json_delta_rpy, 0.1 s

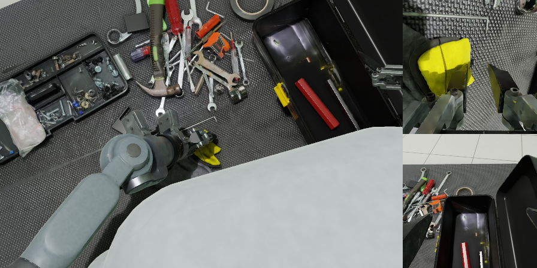R 293 -342 375, 77 19 -60, 23 -97 0, 101. L 253 -32 33, 9 -58 -81, 19 -78 59, 23. Camera 98 32 1186, 15 -4 -99, -27 -96 0

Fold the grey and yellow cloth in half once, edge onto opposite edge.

{"left": {"position": {"x": -0.3, "y": -0.6, "z": -1.3}}}
